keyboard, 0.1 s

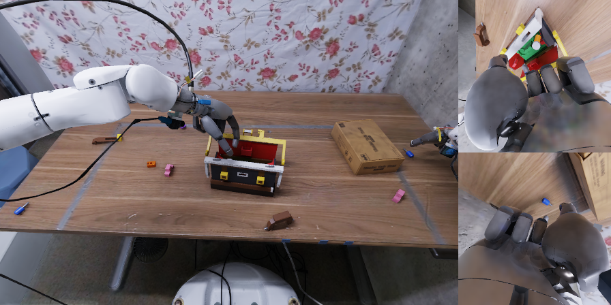R 612 536 538, -17 93 34, -96 -7 -27, 36, tips -42 -138 236, -41 -184 237, -13 -138 139, 5 -143 129, 24 -149 124. L -1 444 435, 27 88 -38, 23 33 92, 39, tips -59 143 226, -57 191 226, -25 148 130, -6 153 123, 13 163 111. Camera 617, -1 73 69, 100 1 0

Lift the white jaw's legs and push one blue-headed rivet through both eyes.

R> d4 f5 w1 l1 z5 L> z3
